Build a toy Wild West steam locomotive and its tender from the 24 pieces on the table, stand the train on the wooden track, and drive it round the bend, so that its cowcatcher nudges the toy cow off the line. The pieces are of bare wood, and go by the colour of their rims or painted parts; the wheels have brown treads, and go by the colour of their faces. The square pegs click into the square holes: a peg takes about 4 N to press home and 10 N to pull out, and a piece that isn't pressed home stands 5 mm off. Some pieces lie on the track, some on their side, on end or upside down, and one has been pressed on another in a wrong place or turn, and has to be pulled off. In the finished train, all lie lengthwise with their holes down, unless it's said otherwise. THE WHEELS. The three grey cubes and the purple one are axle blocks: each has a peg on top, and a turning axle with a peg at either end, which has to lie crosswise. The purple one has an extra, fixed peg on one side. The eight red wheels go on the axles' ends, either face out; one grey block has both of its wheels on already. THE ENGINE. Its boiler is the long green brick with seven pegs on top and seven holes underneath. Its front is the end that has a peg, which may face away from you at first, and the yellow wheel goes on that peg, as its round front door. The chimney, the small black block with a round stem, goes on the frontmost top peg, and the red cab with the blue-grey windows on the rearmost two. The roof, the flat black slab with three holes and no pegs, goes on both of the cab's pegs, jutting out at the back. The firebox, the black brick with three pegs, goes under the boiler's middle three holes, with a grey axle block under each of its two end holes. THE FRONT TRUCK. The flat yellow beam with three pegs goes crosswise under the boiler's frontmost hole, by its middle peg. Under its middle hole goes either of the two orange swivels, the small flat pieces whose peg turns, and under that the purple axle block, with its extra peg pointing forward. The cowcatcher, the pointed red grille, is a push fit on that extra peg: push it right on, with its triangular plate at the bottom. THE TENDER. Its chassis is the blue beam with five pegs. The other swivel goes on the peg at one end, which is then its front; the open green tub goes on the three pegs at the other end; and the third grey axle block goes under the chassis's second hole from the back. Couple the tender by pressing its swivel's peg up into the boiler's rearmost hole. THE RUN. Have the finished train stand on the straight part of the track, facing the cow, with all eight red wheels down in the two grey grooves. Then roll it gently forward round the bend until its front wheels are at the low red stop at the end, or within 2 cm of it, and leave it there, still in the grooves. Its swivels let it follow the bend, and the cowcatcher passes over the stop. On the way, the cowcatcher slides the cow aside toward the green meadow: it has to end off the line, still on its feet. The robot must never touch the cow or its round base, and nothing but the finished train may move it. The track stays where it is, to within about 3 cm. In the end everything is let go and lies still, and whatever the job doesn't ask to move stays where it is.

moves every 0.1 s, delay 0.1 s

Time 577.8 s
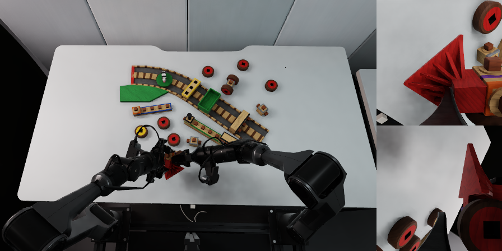C568 R494712303416554502447419474074 L485711306545586523531461587058

R523484517497509500500
R524488545492523500500 L501499500500501500490
R522495569488535499500 L501499500501502500490
R525499586484543500493 L501499499501505501490
R528499592482547502493 L502500498502508502490
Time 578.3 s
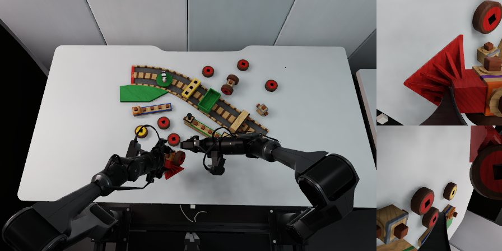C568 R503709321421557522442418502071 L486711306545586523533460585058

R536501590480549504500 L503500497504516504490
R541502587479551506500 L504500495507523506490
R549503582479552509500 L505500494511531508490
R555504578479553511500 L505500494513536510490
R561505571479553513500 L504501494515539510490
